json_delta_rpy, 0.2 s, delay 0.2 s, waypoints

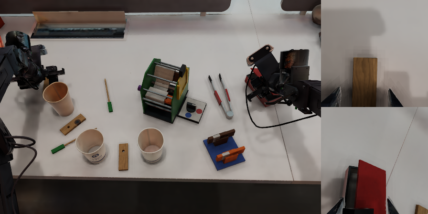R 561 -264 78, 76 7 -64, 41 -83 39, 40. L 581 440 20, 43 8 -90, 18 -98 0, 46. Camera 8 8 711, 57 5 -82, 4 -100 -4

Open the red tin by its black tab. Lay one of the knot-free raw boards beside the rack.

{"right": {"position": {"x": 11.1, "y": -29.6, "z": 20.0}, "rotation": {"roll": 14.3, "pitch": 6.7, "yaw": 0.5}, "grip": 0.45}, "left": {"position": {"x": 0.1, "y": 0.0, "z": -5.2}, "rotation": {"roll": -0.2, "pitch": 0.2, "yaw": -0.1}, "grip": 0.00}}
